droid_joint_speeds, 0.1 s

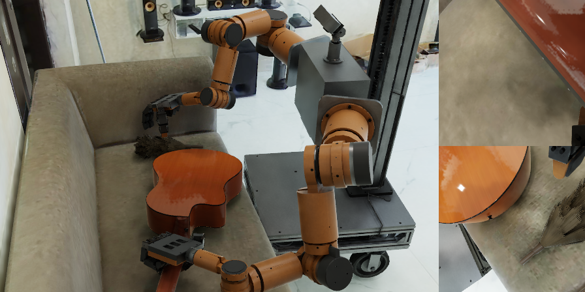R joints 5 100 108 65 85 -73 -28, 558 -249 134, -1 38 -93, -14 92 37, 121, tips -94 -57 162, -156 -183 140, -132 -206 137, -37 -90 43, -19 -109 35. L joints -77 -73 -135 88 -103 -62 -80, 544 462 36, 2 12 -99, 99 -12 0, 9, tips -97 82 141, -86 96 129, -54 103 132, -38 90 38, -18 109 35. Camera 501 1559 1279, -9 -82 -56, -99 11 0

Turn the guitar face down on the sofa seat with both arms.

[0.01, 0.00, 0.00, 0.01, 0.00, 0.00, 0.00, 0.20, 0.000, 0.000, 0.000, 0.000, 0.000, 0.000, 0.000, 0.000, 0.000, 0.000, 0.000, 0.000, 0.000, 0.000, 0.000, 0.00, 0.01, 0.00, 0.00, 0.00, -0.01, -0.03, 0.95, 0.000, 0.000, 0.000, 0.000, 0.000, 0.000, 0.000, 0.000, 0.000, 0.000, 0.000, 0.000, 0.000, 0.000, 0.000]
